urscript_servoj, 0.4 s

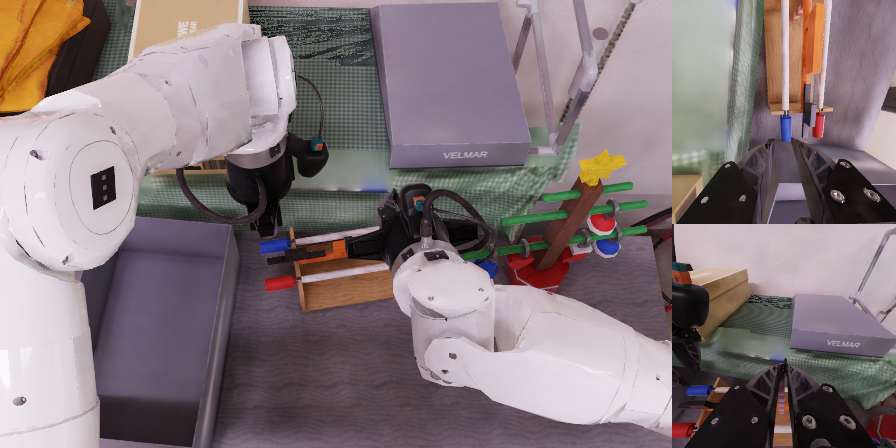R joints -42 -42 20 -130 94 21 -72, 446 -64 71, 81 15 -56, 18 -98 0, 6. L joints -30 -87 68 -74 -88 28 -57, 441 98 16, -19 -3 -98, -97 -18 19, 25. Camera 24 3 876, 44 0 -90, 1 -100 0
servoj([-0.7272, -0.7259, 0.3529, -2.2736, 1.6453, 0.3656, -1.2612]) # right
rq_move(237) # right
servoj([-0.5321, -1.5125, 1.1850, -1.2836, -1.5278, 0.4966, -0.9891]) # left
rq_move(182) # left

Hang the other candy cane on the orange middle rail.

servoj([-0.7591, -0.7247, 0.3181, -2.2501, 1.5787, 0.3331, -1.2269]) # right
rq_move(255) # right
rq_move(184) # left
